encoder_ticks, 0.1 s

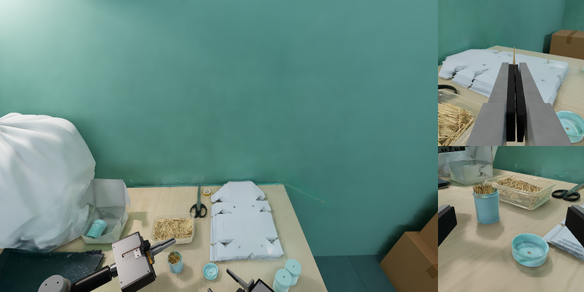R joints 92 -72 -135 -95 47 1 -33, 423 1 101, 71 70 -11, 70 -71 0, 69. L joints -74 -90 97 -114 -79 52 78, 527 162 142, 54 -84 -3, -84 -54 1, 0. Torso joints 557. Base. Camera 138 1 770, 83 1 -55, 0 -100 -1
3097,1225,516,963,2584,2056,1671,69,1209,1019,3147,751,1147,2644,2938,0,557,0,0,2048

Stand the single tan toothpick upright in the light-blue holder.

3097,1225,516,963,2584,2056,1671,69,1209,1019,3146,760,1138,2644,2953,0,557,0,0,2048
